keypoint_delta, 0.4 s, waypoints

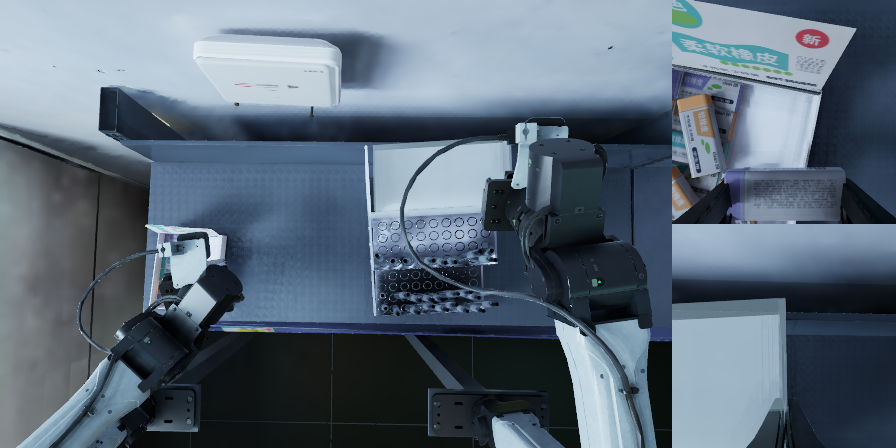R 220 652 109, 4 86 51, 100 -5 1, 3. L -231 826 -15, -7 88 47, 99 1 14, 52. Camera 900, -2 100 8, 100 2 0

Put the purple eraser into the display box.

R412510505506504494497506491 L454517490450500498531500505
